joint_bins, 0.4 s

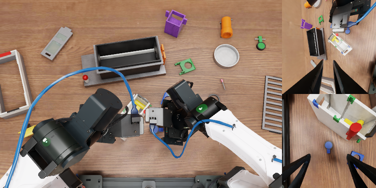R joints 36 80 45 -41 -19 -51, 189 -45 76, 1 40 -92, 100 -2 0, 89. L joints -45 57 66 -66 -9 51, 192 100 247, 49 -26 -83, -87 -2 -50, 24. Camera 28 35 895, 31 -1 -95, 0 -100 1

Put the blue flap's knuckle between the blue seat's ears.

134 136 121 146 129 133 183 128 128 128 128 128 128 67
